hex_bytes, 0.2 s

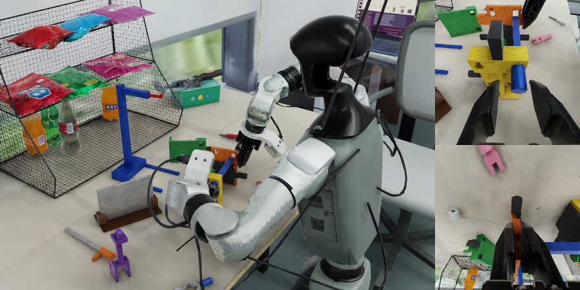R 59 630 1041, -27 96 9, -34 0 -94, 8. L -18 619 900, 29 51 81, 94 -1 -34, 35. Camera 710, 0 49 87, 100 0 0

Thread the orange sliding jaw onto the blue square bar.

80581280C800800800FFF7FE80481F800800800A39
